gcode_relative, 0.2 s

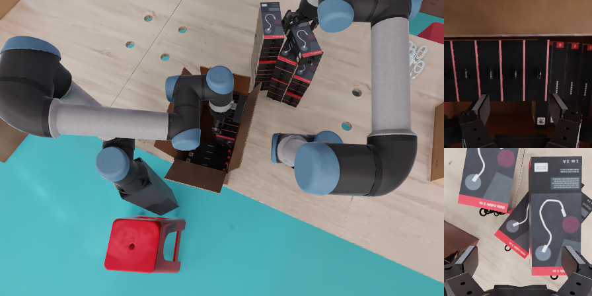R 348 -295 435, 18 3 -98, 15 -99 -1, 85. L 124 -10 224, 0 1 -100, -94 34 0, 62. Camera -308 15 1122, 35 -2 -94, -8 -100 -1

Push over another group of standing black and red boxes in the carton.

T2 G91 G1 X0.0 Y0.0 Z0.0 A0.0 B0.0 C0.0 S61.8
